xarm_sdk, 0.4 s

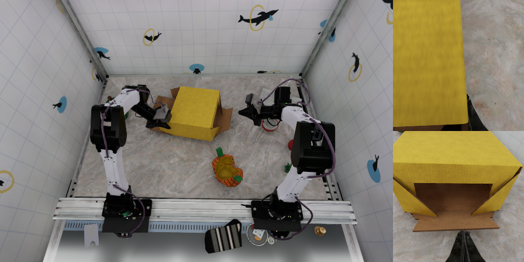R 394 -178 143, 30 86 -42, 95 -30 7, 0. L 357 158 82, -18 -68 -71, -97 25 0, 2. Camera -165 -14 946, 50 4 -87, 2 -100 -3
right.set_servo_cartesian([393.7, -178.0, 142.9, 170.9, -64.6, 81.0])
right.set_gripper_position(0)
left.set_servo_cartesian([356.6, 157.6, 82.0, 179.6, -44.5, -104.5])
left.set_gripper_position(23)

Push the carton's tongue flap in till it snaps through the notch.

right.set_servo_cartesian([383.4, -187.4, 123.0, 182.5, -61.6, 69.1])
left.set_servo_cartesian([357.5, 157.5, 80.1, 179.6, -44.1, -103.9])
left.set_gripper_position(0)
